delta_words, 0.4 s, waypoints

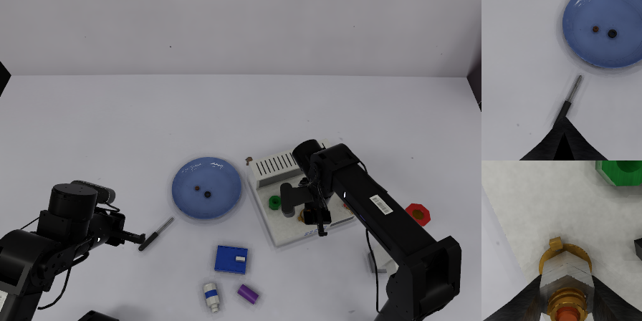R 172 800 336, -1 100 1, -2 -1 100, 34. L -247 657 260, 16 82 56, 96 0 -28, 2. Camera 877, 0 85 52, 100 1 0

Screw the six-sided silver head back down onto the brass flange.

R down 2 cw 51 tipleft 1 close 12 L left 1 tipaway 0 close 1
